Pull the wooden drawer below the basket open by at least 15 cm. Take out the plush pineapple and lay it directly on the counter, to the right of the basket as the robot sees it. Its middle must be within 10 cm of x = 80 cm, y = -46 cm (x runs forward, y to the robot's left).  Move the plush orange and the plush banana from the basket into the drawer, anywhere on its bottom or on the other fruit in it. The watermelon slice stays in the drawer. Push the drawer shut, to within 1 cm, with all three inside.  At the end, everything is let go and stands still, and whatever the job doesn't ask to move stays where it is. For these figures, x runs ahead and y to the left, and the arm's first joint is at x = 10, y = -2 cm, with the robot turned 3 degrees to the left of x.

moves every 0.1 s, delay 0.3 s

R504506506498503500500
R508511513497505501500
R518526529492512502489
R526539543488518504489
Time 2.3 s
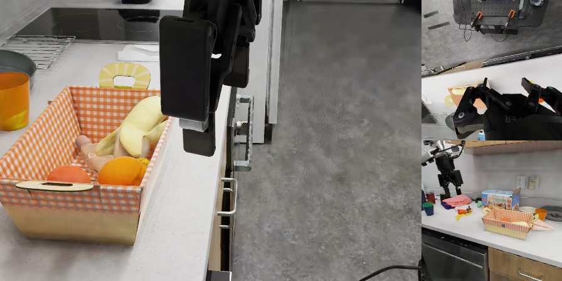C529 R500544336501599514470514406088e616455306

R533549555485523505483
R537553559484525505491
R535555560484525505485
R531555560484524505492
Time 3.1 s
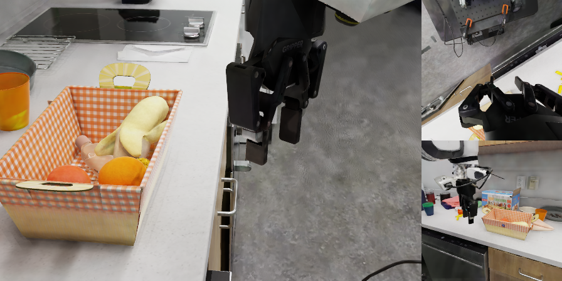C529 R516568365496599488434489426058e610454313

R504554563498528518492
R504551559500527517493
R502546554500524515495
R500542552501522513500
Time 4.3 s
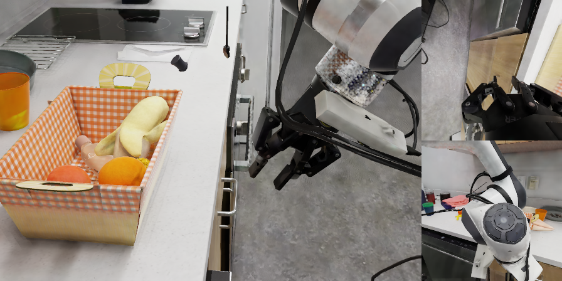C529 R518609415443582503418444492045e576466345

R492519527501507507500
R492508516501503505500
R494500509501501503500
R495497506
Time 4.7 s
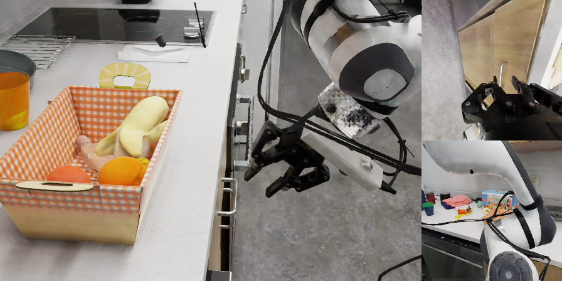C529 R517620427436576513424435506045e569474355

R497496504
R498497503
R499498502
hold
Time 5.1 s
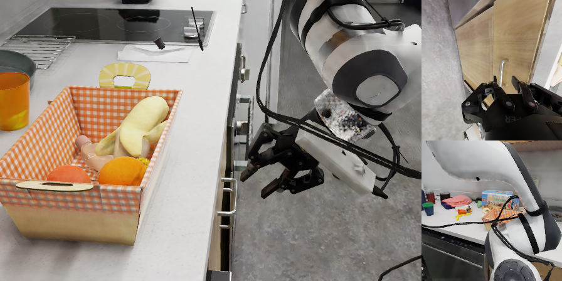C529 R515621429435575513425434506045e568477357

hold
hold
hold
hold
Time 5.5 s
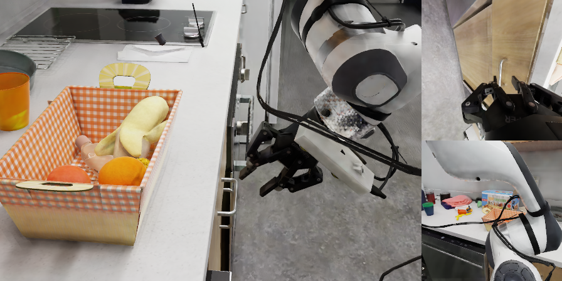C529 R515621430435574514426433506045e568477357

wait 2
R496506501500500500493
R491513502500500500493
R485522503500500500484
R481531505500500499489
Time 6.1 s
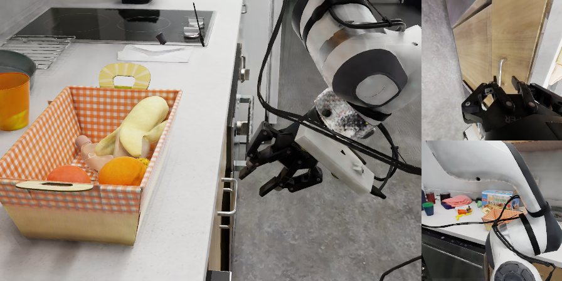C529 R515620430434574514426433506042e568477358

R482532505500500499492
R485530506
R488525506
R489521506
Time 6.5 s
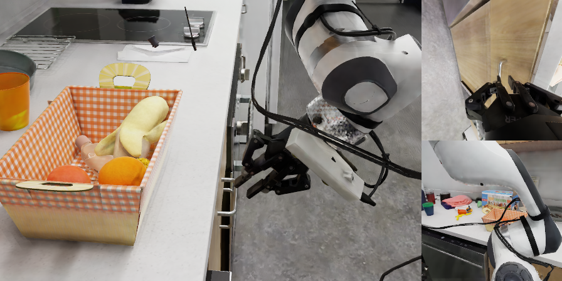C529 R510625430433573514427432506026e566480360

R492514504
R495510503
R497507501500500498474
R499506501500500498474
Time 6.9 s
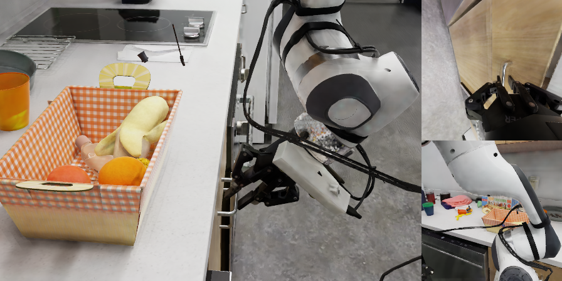C529 R507630431433573514427432506026e562485362

R499505500500500498478
R499505500500500499488
R498504500500500499491
R498504500500500499491
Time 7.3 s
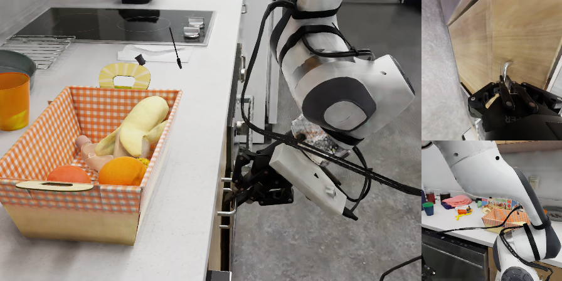C529 R507631431434573515427432506009e562486363

R498504500500500499491
R498504500
R498504500
R498504500
R498504500
R507503499
R516503498
R531503496
R546502495
R560502493
R570502492
R568502492
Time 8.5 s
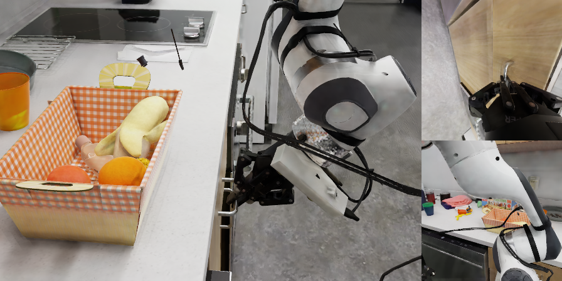C529 R508631431433573514427432506009e563485363

R562502493499500497491
R547502495499500497491
R533502496499500497491
R517502498499500497518
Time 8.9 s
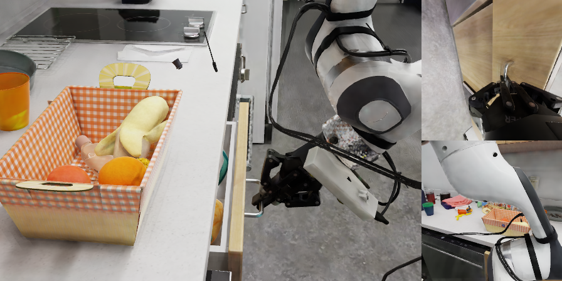C529 R522631430432572515428431506009e566483364

R506502499499500497518
R511495497499500497517
R517489496499500497507
R523477491499499495500
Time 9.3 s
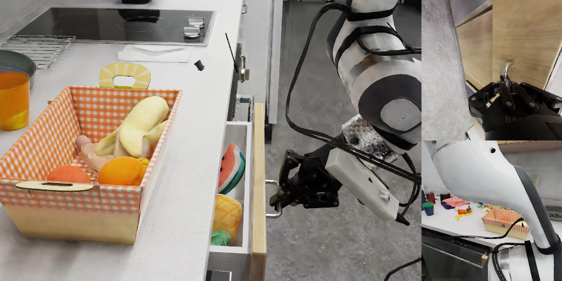C529 R526631430432572515428431506020e569482364

R527465486498499493500
R519451473497500487507
R509440462495500480507
R499439456495500478508
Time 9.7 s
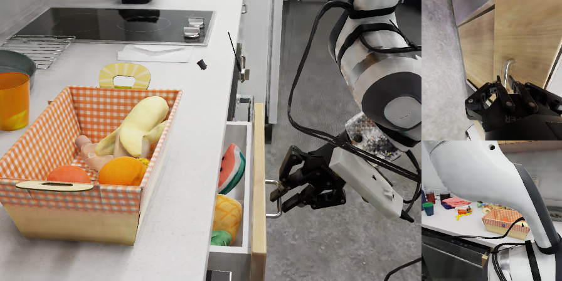C529 R529629430434574514426433505027e570479361

R493440454495500478500
R492452458496500481512
R495464464497501483509
R492478469496502484507
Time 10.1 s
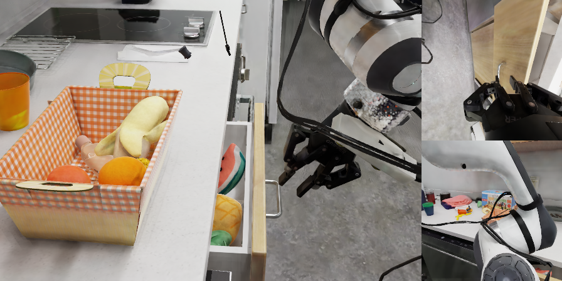C529 R529615422450586510414449506037e574469350

R488487472495502485500
R481496476495502486500
R477502479496502486500
R480503484497502488500
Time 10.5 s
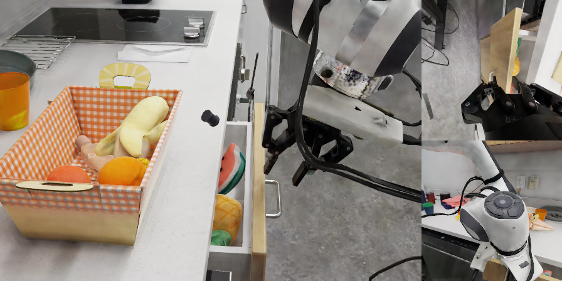C529 R523607413465594506407465506047e577463339

R485505490498502490500
R493504497498502494500
R500503502498502496500
R504502504498502497500
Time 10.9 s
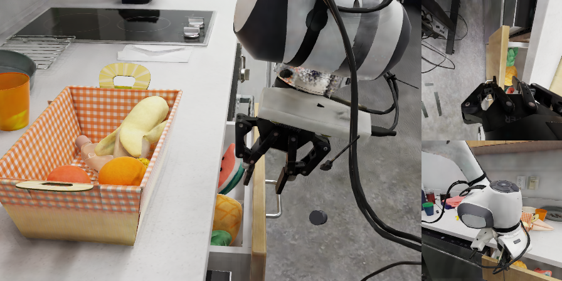C529 R516607406476597503403476506047e574463336

R504500503498501498500
R503500502
R502500501
hold
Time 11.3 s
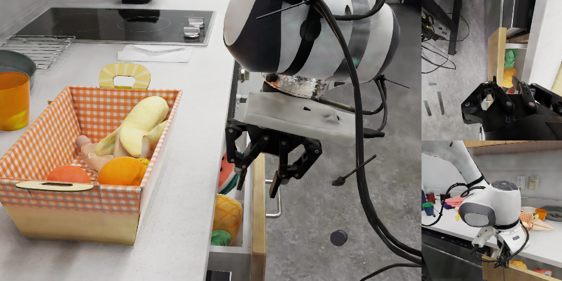C529 R515608407478597503403478507047e573463336

hold
hold
hold
hold
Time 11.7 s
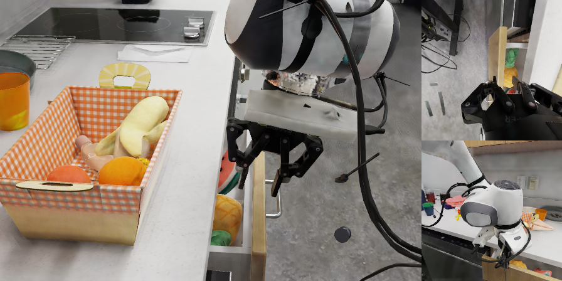C529 R516608407479598501403479508047e573464336

hold
R501506500
R502513500
R503522500
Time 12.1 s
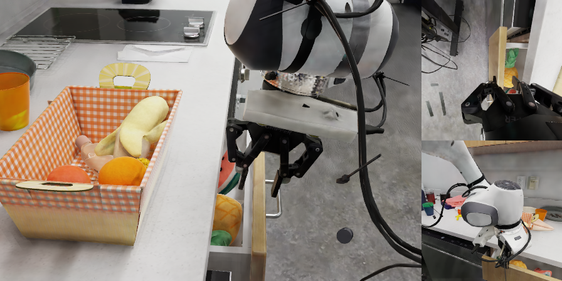C529 R516608407479598501402479508047e572464337

R502528501
R506525502
R510519504
R515510504503499501500
R517503504503499502500
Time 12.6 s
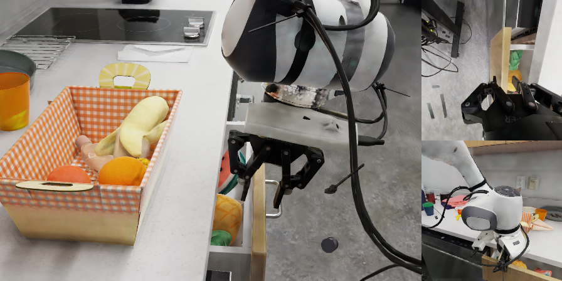C529 R517614405480598499402481509047e569466338

R522500502503500501500
R530499501
R548499499503500497500
R565499496502500495500
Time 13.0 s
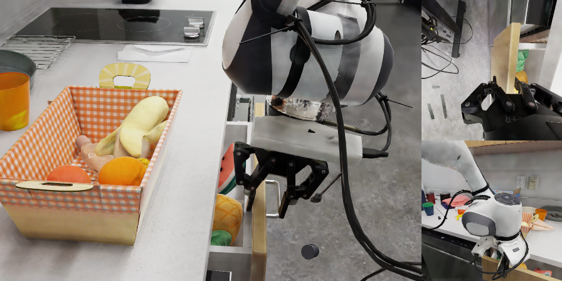C529 R519617406481598499402481509047e568467340

R578498495502499493500
R586498494502500491500
R588498492502500491500
R585497491502501491500
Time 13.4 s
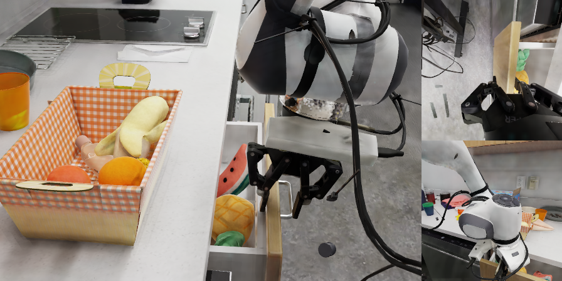C529 R528617405484599499402484508047e571465339

R579496489502501492500
R573496488502501493500
R557496489502501495500
R543496490502501497500
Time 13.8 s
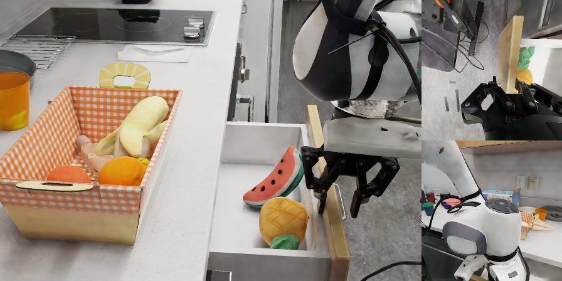C529 R552617405495600498400495508047e578462339

R524496491
R510496493
R502496494502500502500
R499497494502499503500
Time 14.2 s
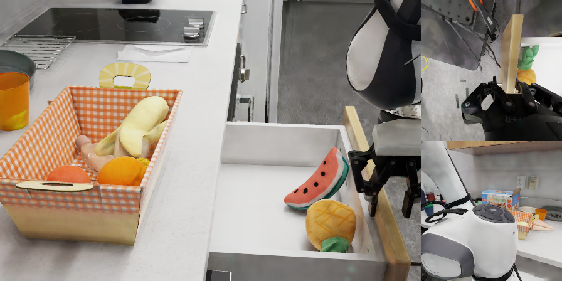C529 R568617404502600498400502509047e583460338

R499496495502499503500
R499496495502499503500
R499496495502499503500
R499497496
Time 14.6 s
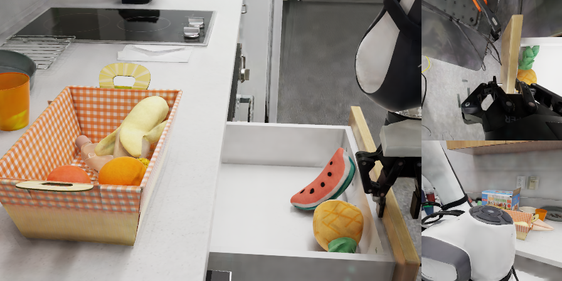C529 R568617404502600498400503509047e584460338

R499498497
hold
R500499502
R500500503
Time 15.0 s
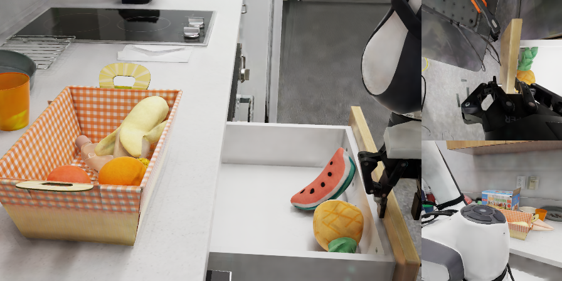C529 R568616402500600500400500509047e586459337

R500501504
R500501503
R500501503
R500501503
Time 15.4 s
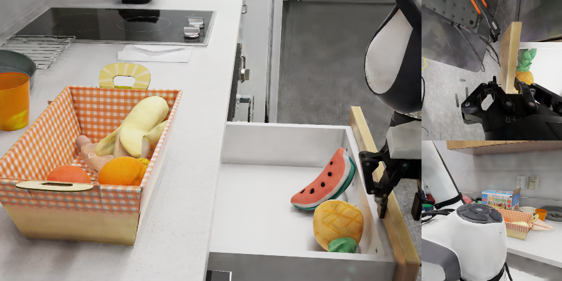C529 R568616402500600500400500508047e587459337

R500501503
R500501503
R500501502
hold
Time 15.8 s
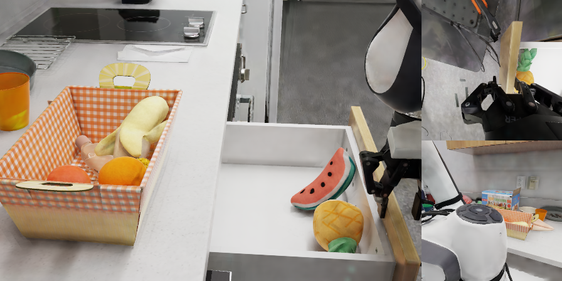C529 R568616402499600500400499508047e587459337

hold
hold
hold
hold
hold
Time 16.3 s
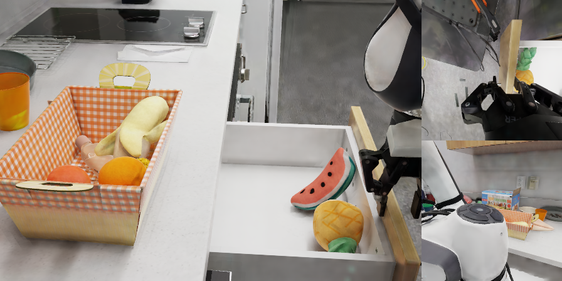C529 R568616402499600501400499508047e587459337

hold
hold
hold
R496487500
